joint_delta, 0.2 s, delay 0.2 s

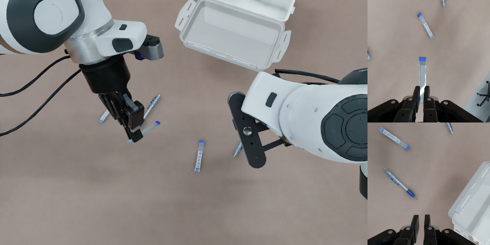R joints 29 -8 22 -151 -53 157 -12, 338 -178 162, 52 3 -85, 80 33 50, 13. L joints -4 19 -42 -124 -25 127 19, 288 86 141, -48 -29 -83, -58 -60 55, 10. Camera 0 -3 799, 43 -1 -90, 0 -100 1

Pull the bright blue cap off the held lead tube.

R501527561528323518731499 L489578477594516411569498
